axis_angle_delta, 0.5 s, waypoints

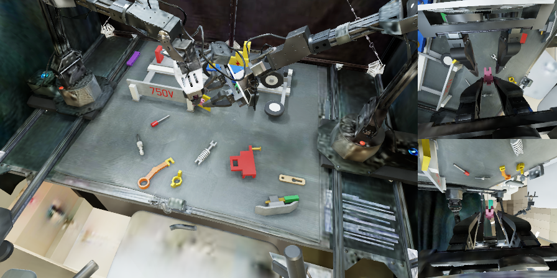R -58 -9 183, -44 77 -46, -87 -49 0, 41. L -71 10 188, 11 -19 -98, -87 -50 0, 21. Camera -563 -161 708, 57 15 -81, 25 -97 -1

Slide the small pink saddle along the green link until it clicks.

right position: 2.3 -3.4 1.8; rotation: -0.25 -0.16 -0.96 0.7; gripper: 4.4
left position: 0.2 -0.1 0.3; rotation: -1.00 -0.06 -0.03 0.4; gripper: 0.9
